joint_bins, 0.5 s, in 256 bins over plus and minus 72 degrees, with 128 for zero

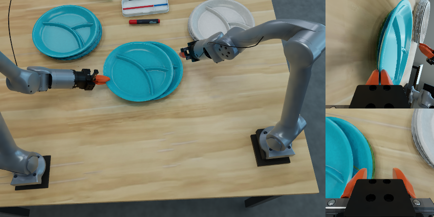R joints 37 106 -48 -3 -6 21, 367 -162 84, 52 26 -81, 29 -95 -12, 41. L joints -17 111 -27 -32 -42 -48, 292 144 68, 22 -78 -58, 16 -56 81, 3. Camera -260 -26 999, 41 -2 -91, -10 -99 -2

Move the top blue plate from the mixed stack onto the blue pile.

128 128 128 128 128 128 117 154 122 112 165 114 151 0
